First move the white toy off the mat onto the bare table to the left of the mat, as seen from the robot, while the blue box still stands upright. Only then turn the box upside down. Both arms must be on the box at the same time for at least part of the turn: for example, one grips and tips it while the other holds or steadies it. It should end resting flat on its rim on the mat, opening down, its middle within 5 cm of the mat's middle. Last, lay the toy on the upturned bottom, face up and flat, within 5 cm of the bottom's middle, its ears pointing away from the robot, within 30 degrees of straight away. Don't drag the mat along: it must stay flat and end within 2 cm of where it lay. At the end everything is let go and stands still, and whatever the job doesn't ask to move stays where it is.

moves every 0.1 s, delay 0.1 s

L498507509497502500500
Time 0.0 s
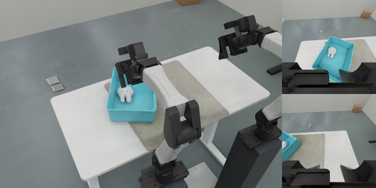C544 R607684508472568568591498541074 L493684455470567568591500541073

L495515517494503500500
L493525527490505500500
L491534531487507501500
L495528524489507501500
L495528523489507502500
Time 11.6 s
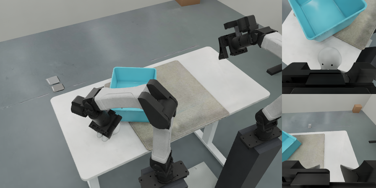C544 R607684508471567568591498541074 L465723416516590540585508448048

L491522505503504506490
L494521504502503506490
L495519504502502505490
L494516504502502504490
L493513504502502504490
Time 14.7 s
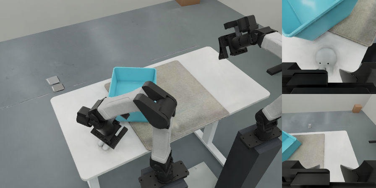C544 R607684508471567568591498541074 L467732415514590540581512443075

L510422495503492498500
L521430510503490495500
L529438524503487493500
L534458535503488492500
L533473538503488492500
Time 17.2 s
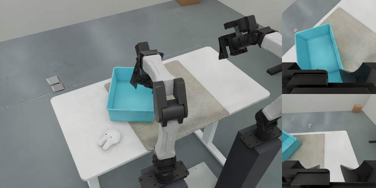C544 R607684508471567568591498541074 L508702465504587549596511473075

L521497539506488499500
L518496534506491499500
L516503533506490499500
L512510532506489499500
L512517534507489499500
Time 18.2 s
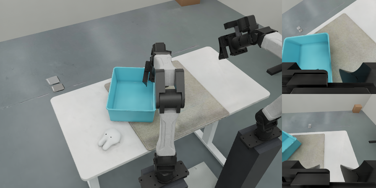C544 R607684508471567568591498541074 L520714482496585552599510490075

L501513507505495499500
L502510508504496499500
L501508507504497499500
L501507507504497499500
L501509504503497499500
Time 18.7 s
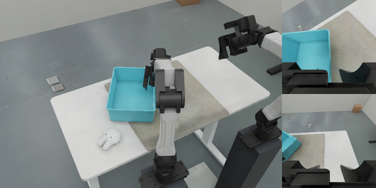C544 R607684508471567568591498541074 L520720482494584554599511494075

L502509504502498499500
L502507504502498499500
L502504505
L501503504
L501502503
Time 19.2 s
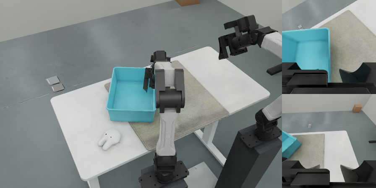C544 R607684508471567568591498541074 L521722482494584555599511495075

L501502503
L501502502
L501502502
L501502501
hold
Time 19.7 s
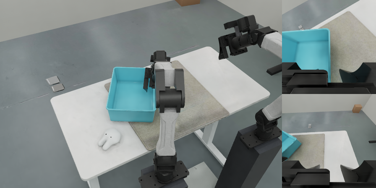C544 R607684508471567568591498541074 L521722483494583555599510496075

hold
hold
hold
R498499500501497501500 L500501500500500500460
R496498501502495502500 L501501500500500500460
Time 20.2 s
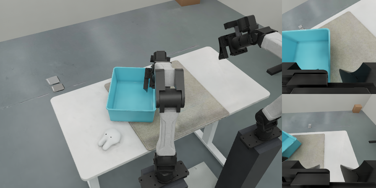C544 R607684508471567568591498541074 L521723483494583556599510497068

R495498501503492503500 L501501500500500500460
R494499502504491504500 L501501500500500500461
R494500501504490504500 L500500500500500500482
R493501501504489504500
R492501501504489504500
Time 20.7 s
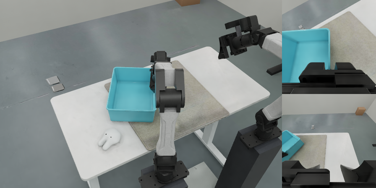C544 R606684508464565568588500547074 L521723483493583556599510497004

R491501501504489504500
R490501501504488504500 L503494498500500496496
R490501501504488504500 L505488496500499493496
R491501502505489504500 L510474494499498487496
R491502501505489504500 L516460492499497481496
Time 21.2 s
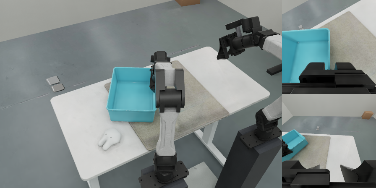C544 R604684509454560565582502557074 L522723483494583555600509497004

R493502501504491503500 L514461493500498483496
R493500501503492503500 L517454493501498482497
R493500501503492503500 L520449493501498481497
R493502501503492503500 L522442496501498479497
R493504501503492503500 L524438499502497477496
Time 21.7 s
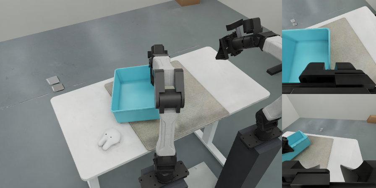C544 R602684510446556563577503564074 L526714482507584553600490502004

R492505501503492503500 L526438502503497476496
R493505501503492503500 L523446502503498479496
R492504502503492503500 L526450506503498478496
R492505503503491503500 L527453510502497477496
R493505502502492503500 L521461511502497480496
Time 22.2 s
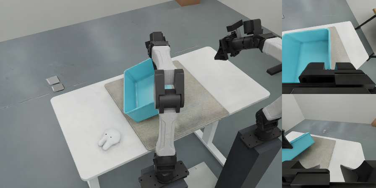C544 R599684510439552560571503570074 L535698484526580555594465506005

R493507502502492503500 L524460514503497479496
R492509502502491503500 L527457515504496477496
R493509502501493502500 L523461513505497480496
R492509502501492502500 L527457515506497478496
R492509502502491502500 L531454519508497476496
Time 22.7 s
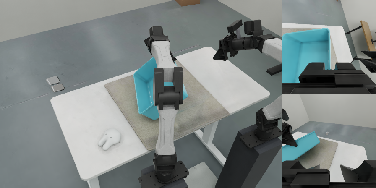C544 R597684511433548557566503575074 L543690489540573555582445513005

R492509502502490503500 L535451525510496472496
R492510502502490503500 L539450527511496470496
R491510502502489504500 L539451526512497469496
R491509501503489504500 L538456523512497468496
R492508501503489504500 L533461518512497468496
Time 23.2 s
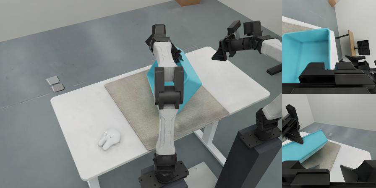C544 R595685512426543551558503582074 L554683496554557562562423518005

R492508501503489504500 L529460516513497468496
R493507501503488504500 L522454512515496468496
R493508500503488504500 L517452507514495468496
R494508499503488504500 L514455500514497468496
R494508498503489504500 L511457495514499468496
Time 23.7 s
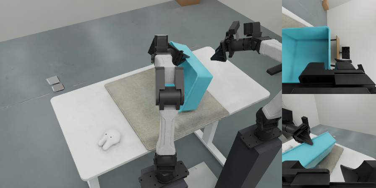C544 R593685512418537544548502588074 L562683502563533571531406517005

R496508498503490503500 L509467491513502475496
R498508499502492502500 L507474490512503481496
R499508499501494502500 L505479490510504486496
R499509500500495501500 L504484491508504489496
R499508500500496501500 L503489493506504492496
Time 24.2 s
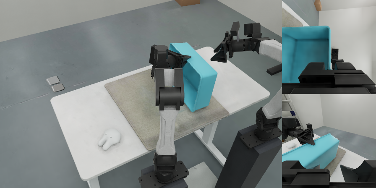C544 R592686512414533538540501592074 L563683501565512575508401509005

R500509500500496501500 L502492494505503493496
R500508500500497501500 L502494495504503494496
R500508500 L501496495503503494496
R500509500 L501498496502503495496
R500510500499497501500 L501500496501503495496
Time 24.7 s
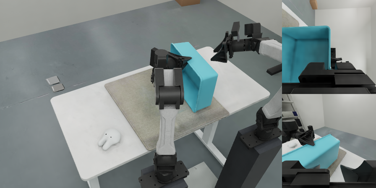C544 R592686512412532536538500593074 L564683500566505575503400503005

R500509500 L501501496500503496496
R500505500 L501501496499502497496
L501501496499502498496
R500498500 L501501497
L500501497
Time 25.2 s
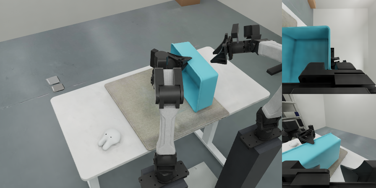C544 R592688512411532533535501593074 L564683500567502575500400502005

L500501497
L500501497
L501501498
L501501498
L501501499
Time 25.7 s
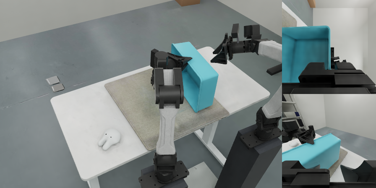C544 R592688512411531533535501594074 L564683499567501574500400502005

hold
hold
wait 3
R492502507 L500500500
R484505514 L500499500
R481505512 L498498500
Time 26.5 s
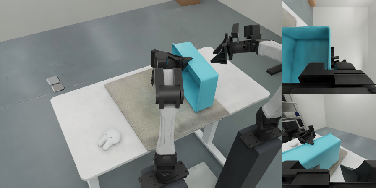C544 R591689513411531533535501594074 L565683499568501573499400502005

R481502507 L497497499500500498496
R481493503502502500500 L493495497500500496496
R480490501503503500500 L489492495501500494496
R475489497502503500500 L480490491503500489496
R473488495501503500500 L474488489505499486496
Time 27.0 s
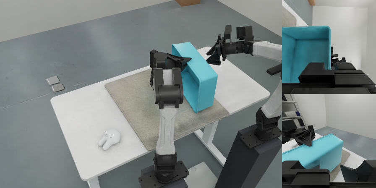C544 R584691513411532531533502594074 L563683498569499572496400502005

R480489497501503500500 L478488492505499488496
R483489498501504500500 L480489493505499488496
R485490499501504500500 L483490494505499489496
R485489498501503500500 L483492494505499489496
R486488498502503501500 L485492495504498490496
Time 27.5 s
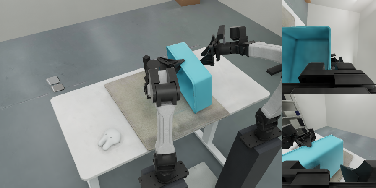C544 R576690511411533531534502594074 L555683495568488572484401499005

R490489500502503501500 L490491496503498492496
R492489500502503501500 L492493498503499494496
R493490500502502501500 L493495499502499495496
R494490499 L493497500502499495496
R493490499 L494500501502499496496
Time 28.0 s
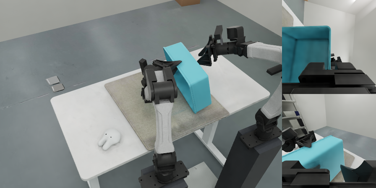C544 R573690510411533532534502594074 L551684494567481572477403496005

R494490499 L495500501502498496496
R495490499 L496500501501498497496
R497491499 L497500502
R497491500 L497500502
R497491500 L498499503
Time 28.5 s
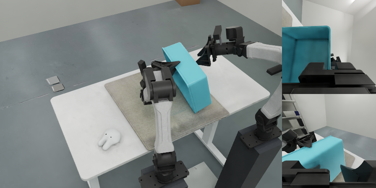C544 R572690510411533532535502594074 L550684493567478571474404495005

R497491500 L498499503
R498492500 L498499502
R498493500 L498499502
R498494500 L498499502
R499496501 L498499503
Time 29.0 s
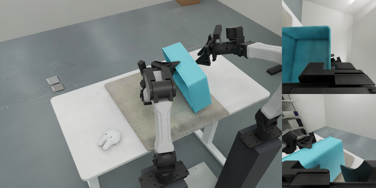C544 R572688509412533534536501593074 L550684493567478571474404495005

R499496501 L499499503
R499497501 L499499502
L499499502
L499500502
R501502499
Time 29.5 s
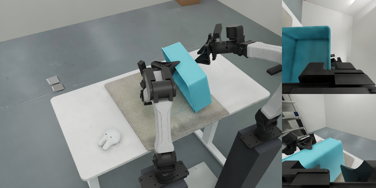C544 R571687510411532534536500593074 L550684493566478572473404495005

R501502499
R501502499
R501502499
R501502499
R501502499
R501502499
R501502500 L500500500500500500540
R501502500 L500500500500500500540
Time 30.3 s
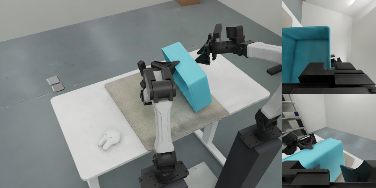C544 R571687510411531534536500593074 L549684494565478573473404495008

R501502500 L500500500501500501540
R500502499 L501498498502501502540
R500502499 L502497497503501502524
R500502499 L502497497503501502515
R501502500 L502497497503501502500
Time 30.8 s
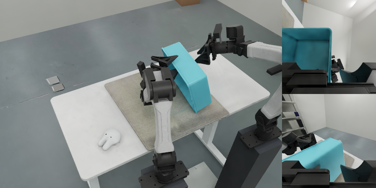C544 R571687510411531534536500593074 L549685495564478574472404496075

R501502500 L502497497503501502500
R500502500 L502497497502501502500
R500502499 L494502498500499505500
R500502499 L486506500498496508500
R501502500 L476509500496493512500
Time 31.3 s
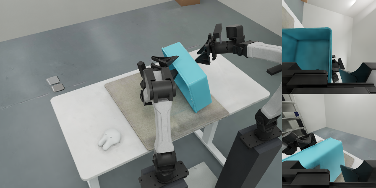C544 R571687510411531534536500593074 L549686494565480573474403496075

R500502500 L467508500494490514500
R500502499 L474504500496492511500
R500502499 L477503499495492511500
R501502500 L481506498493493510500
R501502500 L480505497492493510500
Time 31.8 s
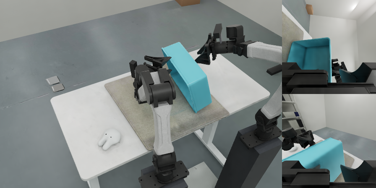C544 R571687510411531534536500593074 L540688495559492580489401498075

R500502499 L483502497494494508500
R500502499 L479498497494493509500
R500502499 L476493497493492511500
R501502500 L480491498494493509500
L485489500497494506500
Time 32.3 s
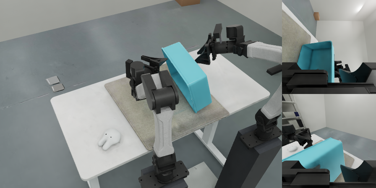C544 R571687510411531534536500593074 L534688493554504584500400505075

L492494502499496503500
L495499502498497501500
L495498502
L496496502
L496494502
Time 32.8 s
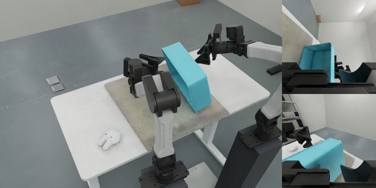C544 R571687510411531534536500593074 L532687493552508585504400508075

L497493502
L497492501
L498493501
L499496500
hold
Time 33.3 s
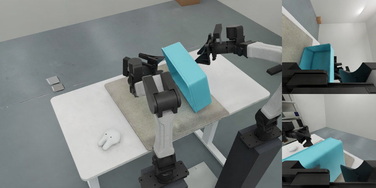C544 R571687509411532534536500593074 L531686493550508586504400507075

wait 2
R496499499 L499500499
R492498498 L498500499500499500500
R486497497 L498500499
R480495496 L499500498
R476494497 L500501498
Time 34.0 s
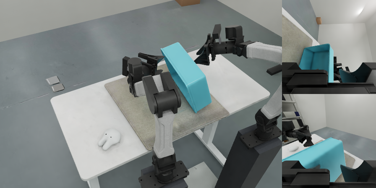C544 R569687508411532533535500594074 L530686493549508587504400507075

R475493499 L499502498
R477491503501503500500 L499504498
R479488505502504501500 L499505498
R483486507503504502500 L498506497
R487487507503504502500 L498507497
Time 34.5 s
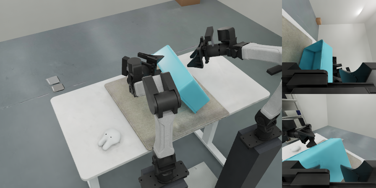C544 R562689504411535530533502595074 L530685493549508587504400506075

R496487510503505502500 L492509496500498498500
R505486511503506502500 L487511495501496498500
R517486513503507501500 L480515494501494496500
R526485512502508500500 L476518495500492494500
R538484512502509499500 L472521496501490491500
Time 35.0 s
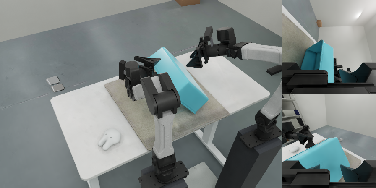C544 R563688504413535533536502593074 L525688491544507589502400507075

R543487509501509498500 L470525497501489489500
R542491507500508497500 L470532498500488488500
R539495504499506497500 L472535498500488488500
R529497502499504497500 L479528499500491491500
R529496502499504497500 L484530498500493495500
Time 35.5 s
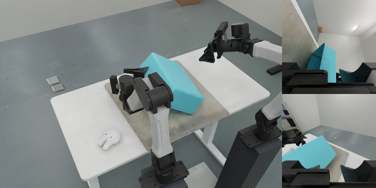C544 R579684509418537545548501588074 L513700490531506595489401509075

R530494502499504497500 L488532497500495498500
R527492503500503498500 L491530497500496500500
R528488504501504498500 L495538497495498503500
R527484505502503498500 L499542497492501507500
R526481506503503499500 L502541497492502509500
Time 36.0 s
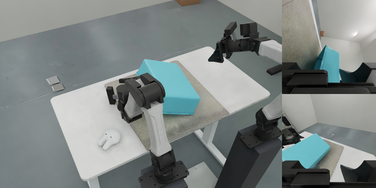C544 R591686510423543548555503584074 L507711489524509597487402512075

R531477509504504499500 L502549492486503510500
R535476509504505498500 L502552488482504511500
R525477509504503499500 L502544483481505513500
R512477508504501499500 L502532479483506515500
R501481505504498500500 L503514476488508516500
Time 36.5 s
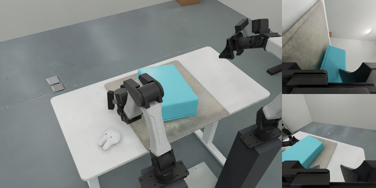C544 R604683513429545554562503579074 L507725486524525594499404526075

R497483505503498500500 L505502474491509516500
R498487506503498500500 L505497471493511513500
R498489506503499500500 L507499467492513509500
R498489506503499500500 L499498470487505504500
R498489506503499500500 L491494475484497500500
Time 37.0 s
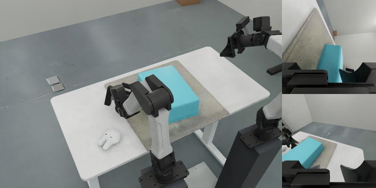C544 R605681513429545554561502579074 L505723477524539589522409535075

R498489507503499500500 L486487480482489498500
R498488507504499500500 L482485481480484498500
R498490506504499501500 L482488479478481497500
R499494503 L482493476476480495500
R499496502 L483497473476478494500
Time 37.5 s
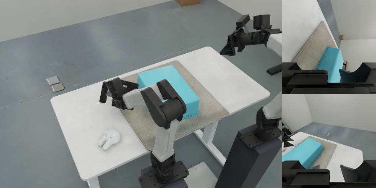C544 R605679514428544554561501580074 L499713471510553584518416551075

R499497503 L483499470475477494500
R500497503 L484501468476477494500
R500497503 L483500468476477495500
R500498502 L483502467477477495500
R500498502 L483503465477477495500
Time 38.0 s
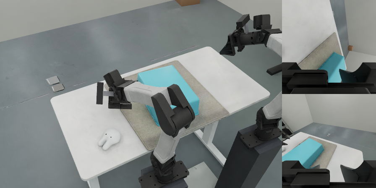C544 R604678514428543554560501580074 L491708462491572569501431572075

L484505463478477495500
L485506463478477496500
L491507472483483496500
L492506475485485497500
L492505478487486497500
